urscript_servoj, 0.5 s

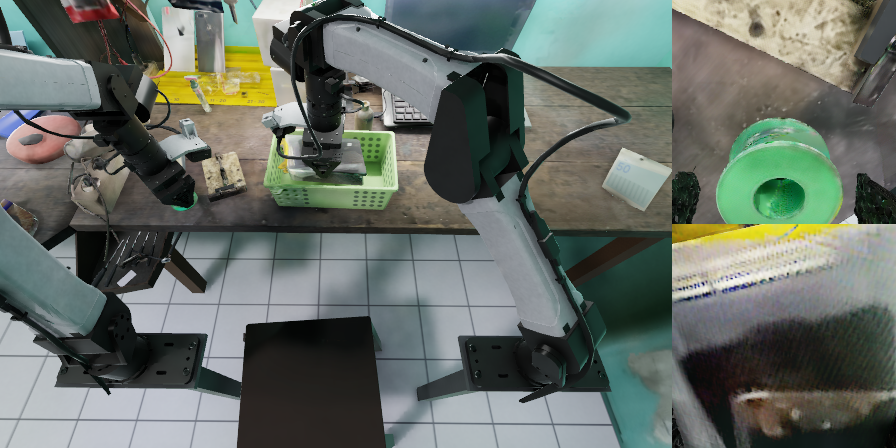R joints 42 142 138 -84 0 -44, 361 17 81, 3 2 -100, 100 -7 3, 86. L joints 2 101 62 -48 4 47, 309 313 31, 5 -6 -100, -71 -71 1, 76. Camera -79 -7 551, 52 1 -86, 1 -100 0
servoj([0.7315, 2.4864, 2.4112, -1.4577, 0.0060, -0.7707]) # right
rq_move(22) # right
servoj([0.0422, 1.7547, 1.0737, -0.8309, 0.0611, 0.8128]) # left
rq_move(48) # left

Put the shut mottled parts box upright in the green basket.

servoj([0.7329, 2.5413, 2.3528, -1.4020, 0.0036, -0.7779]) # right
rq_move(132) # right
servoj([0.0425, 1.7807, 1.0379, -0.7778, 0.0602, 0.8131]) # left
